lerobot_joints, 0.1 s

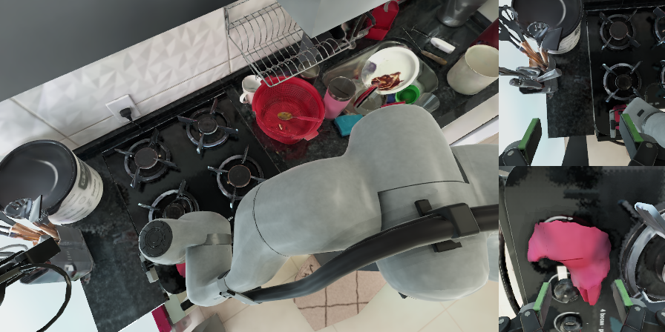R joints 65 37 -1 -110 1 146 -25, 273 140 46, -1 -2 -100, 100 0 -1, 71. L joints -5 -61 -9 -161 -4 126 -6, 346 336 430, 44 -1 -90, -2 -100 0, 85. Camera 139 24 904, 30 -18 -93, -52 -86 0
{"right_j1.pos": 64.6, "right_j2.pos": 37.2, "right_j3.pos": -0.7, "right_j4.pos": -110.5, "right_j5.pos": 0.8, "right_j6.pos": 146.4, "right_j7.pos": -25.0, "right_grip.pos": 83, "left_j1.pos": -5.1, "left_j2.pos": -61.4, "left_j3.pos": -8.9, "left_j4.pos": -161.2, "left_j5.pos": -4.0, "left_j6.pos": 126.3, "left_j7.pos": -6.3, "left_grip.pos": 99}

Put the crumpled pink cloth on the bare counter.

{"right_j1.pos": 64.5, "right_j2.pos": 41.9, "right_j3.pos": -0.6, "right_j4.pos": -108.9, "right_j5.pos": 0.8, "right_j6.pos": 150.8, "right_j7.pos": -25.0, "right_grip.pos": 83, "left_j1.pos": -5.1, "left_j2.pos": -61.4, "left_j3.pos": -8.9, "left_j4.pos": -161.2, "left_j5.pos": -4.0, "left_j6.pos": 126.3, "left_j7.pos": -6.3, "left_grip.pos": 99}
